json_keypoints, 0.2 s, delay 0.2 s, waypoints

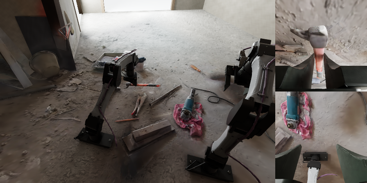R 273 -360 318, 46 0 -89, -2 -100 -1, 87. L 493 218 61, -2 0 -100, 98 21 -2, 22. Camera -381 -52 790, 72 21 -66, 27 -96 0
{"right": {"points": [218.0, -359.2, 424.3, 274.1, -306.0, 318.1, 271.9, -413.0, 317.3]}, "left": {"points": [495.4, 217.8, 180.6, 513.4, 222.6, 60.2, 472.5, 213.6, 61.1]}}

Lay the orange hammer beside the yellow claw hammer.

{"right": {"points": [218.1, -359.1, 424.5, 274.3, -305.9, 318.3, 272.1, -412.9, 317.5]}, "left": {"points": [468.8, 246.8, 181.3, 475.1, 243.1, 61.1, 457.1, 251.9, 61.5]}}
